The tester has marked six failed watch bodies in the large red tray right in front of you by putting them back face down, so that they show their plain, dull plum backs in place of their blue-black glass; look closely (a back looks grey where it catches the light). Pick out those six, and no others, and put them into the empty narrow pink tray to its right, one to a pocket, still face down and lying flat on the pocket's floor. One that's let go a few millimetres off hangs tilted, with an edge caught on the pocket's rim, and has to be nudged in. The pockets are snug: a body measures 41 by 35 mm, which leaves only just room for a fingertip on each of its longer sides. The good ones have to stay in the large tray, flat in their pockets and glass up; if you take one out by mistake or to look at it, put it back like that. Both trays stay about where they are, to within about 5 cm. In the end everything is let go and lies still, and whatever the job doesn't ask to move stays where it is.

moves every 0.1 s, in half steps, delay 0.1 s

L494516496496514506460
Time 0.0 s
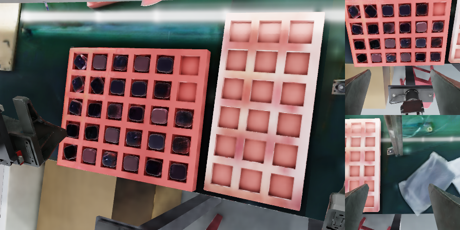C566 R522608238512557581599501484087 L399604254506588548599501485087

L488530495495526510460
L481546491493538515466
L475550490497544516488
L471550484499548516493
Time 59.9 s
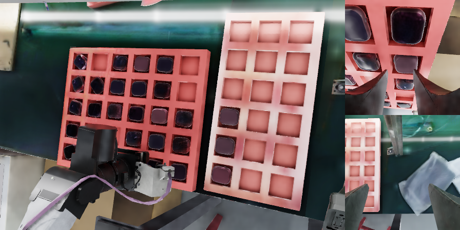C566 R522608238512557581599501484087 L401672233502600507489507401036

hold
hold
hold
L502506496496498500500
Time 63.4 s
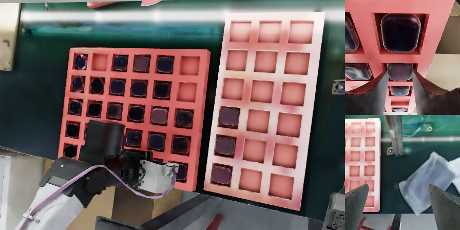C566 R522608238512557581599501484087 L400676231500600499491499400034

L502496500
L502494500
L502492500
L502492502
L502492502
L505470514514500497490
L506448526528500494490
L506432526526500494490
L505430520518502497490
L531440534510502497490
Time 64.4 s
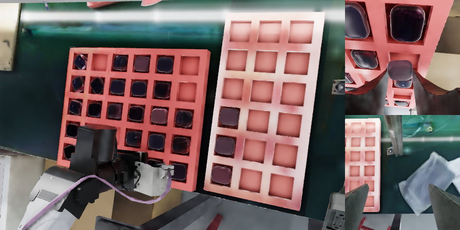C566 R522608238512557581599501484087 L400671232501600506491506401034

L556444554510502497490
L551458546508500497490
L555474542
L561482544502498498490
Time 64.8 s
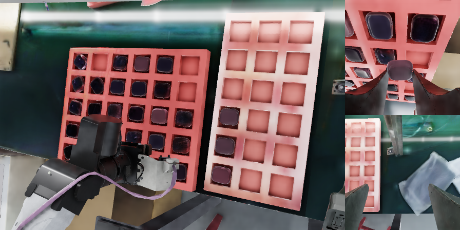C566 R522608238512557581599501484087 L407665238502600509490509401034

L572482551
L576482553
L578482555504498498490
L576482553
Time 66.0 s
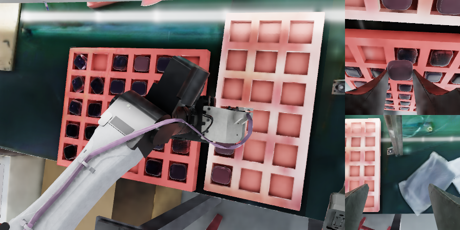C566 R522608238512557581599501484087 L441665260502600506489506401034

L582486548
L578492547
L571494539
L562496532500502496490
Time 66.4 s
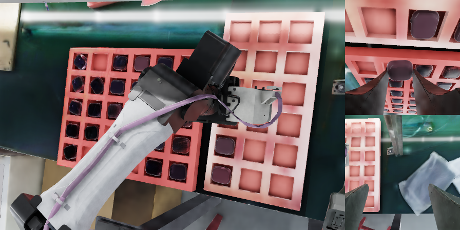C566 R522608238512557581599501484087 L452665268502600506489506401034

L550494522
L543498519
L539500515
L537500513
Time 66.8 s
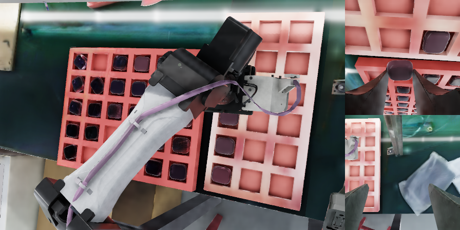C566 R522608238512557581599501484087 L458666272502600505489505401034

L533500510498502496490
L529498510498502494490
L529500510500504494490
L529502508500506494490
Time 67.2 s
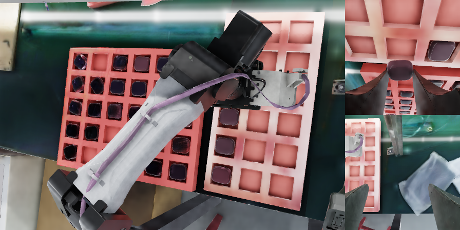C566 R522608238512557581599501484087 L461668274501600505489505401034

L527504506500508496490
L524500504500508496490
L522496502500508494490
L522492502502506494490
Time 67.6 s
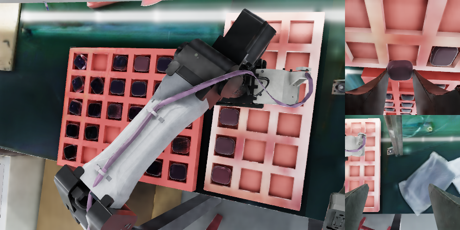C566 R522608238512557581599501484087 L462670274501600504489504401034

L520490503502506494490
L518490501500506496490
L518490501500506496490
L516494501500506496490
L510498499
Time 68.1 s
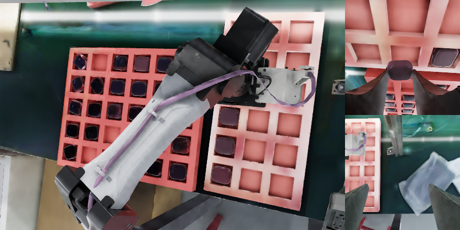C566 R522608238512557581599501484087 L463669275503600505488505401034

L504500498
hold
hold
hold
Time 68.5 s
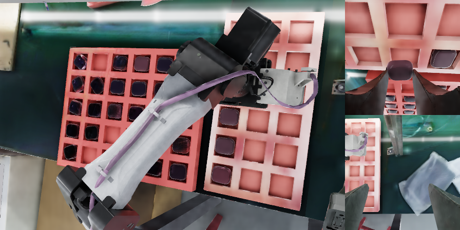C566 R522608238512557581599501484087 L464669275504600504486504401034

L498508498500496502490
L496518496498492502490
L494522494496490504490
L491526493494492506490
L491526493494492506490
L494522494496494504490
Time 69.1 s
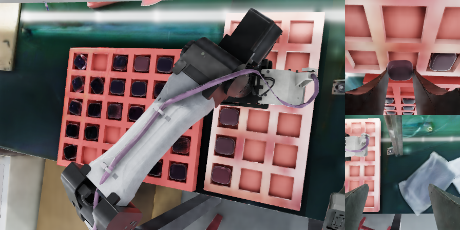C566 R522608238512557581599501484087 L464671274502600502487502401034

L494520496496494504490
L494516496498494504490
L496514496498494502490
L496508498500494502490
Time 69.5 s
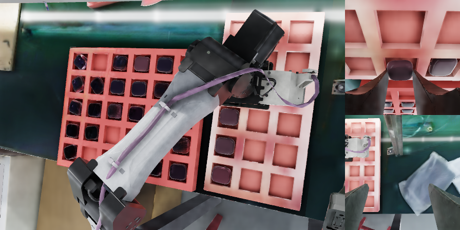C566 R522608238512557581599501484087 L464674274501600500487500401034

L496504496
L496504496
L496504496
L494504496
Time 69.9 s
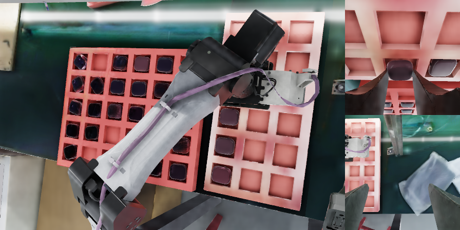C566 R522608238512557581599501484087 L464674273500600500488500401034

L494504496
L494504496
L496504498
hold
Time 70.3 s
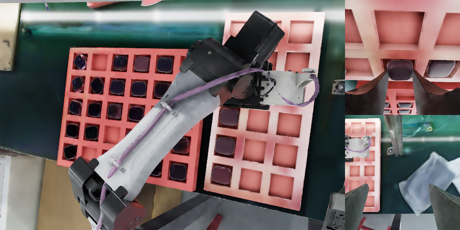C566 R522608238512557581599501484087 L463675273500600499490499400034

hold
hold
hold
hold
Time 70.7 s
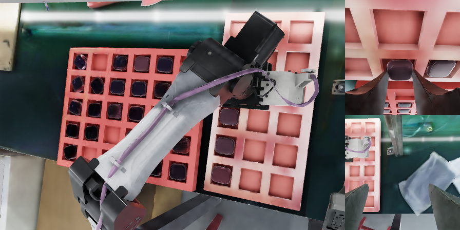C566 R522608238512557581599501484087 L463675273499600499490499400034

L500498500500500500514
L500498500500500500507
hold
hold
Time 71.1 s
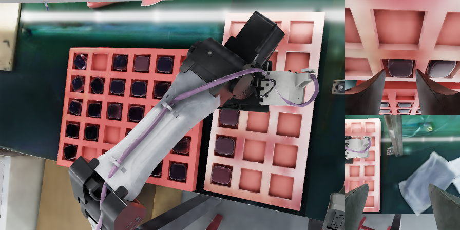C566 R522608238512557581599501484087 L463675273499600500490500400043

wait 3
L504470506506500494500
L507442510511500489500
L509426511515500487500
L509412511517500485500
L481412517515500489500
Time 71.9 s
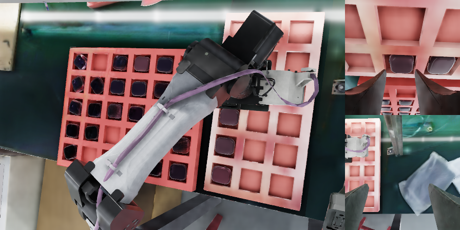C566 R522608238512557581599501484087 L463671273501600502490502401041

L454420523510500493500
L455442521506502496500
L436458531
L424466534506502498500
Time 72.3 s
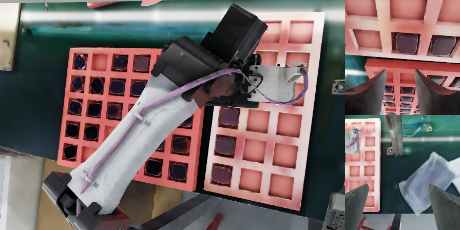C566 R522608238512557581599501484087 L460664275504600505491506401041

L422468530
L416470532
L416476534504504498500
L422478532504504498500
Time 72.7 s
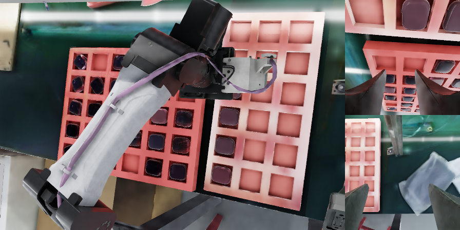C566 R522608238512557581599501484087 L448663279502600504492504400041

L420484532506504498500
L418486532506506496500
L424484530506506496500
L422486532506506498500
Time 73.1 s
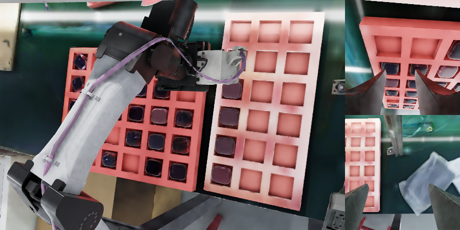C566 R522608238512557581599501484087 L435665283501600503493503400041

L422488532506506498500
L428488529506506498500
L426490527506506498500
L432492525506506498500
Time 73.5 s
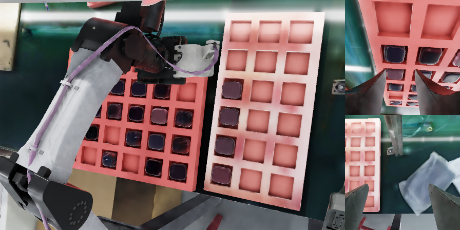C566 R522608238512557581599501484087 L423666288501600503493503400041

L437492523504506498500
L453490519504506498500
L463494517504504498500
L469498516
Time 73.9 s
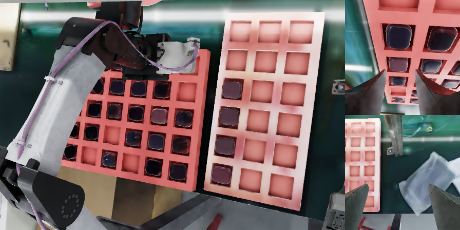C566 R522608238512557581599501484087 L415667290500600504492504400041

L469502516
L469504514
L473506510
L477510510500504500500
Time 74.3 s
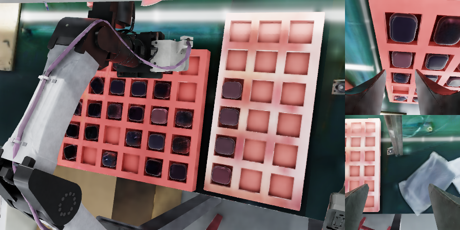C566 R522608238512557581599501484087 L412667292501600505491505401041

L476516508
L476520508498506500500
L476520504
L480518501
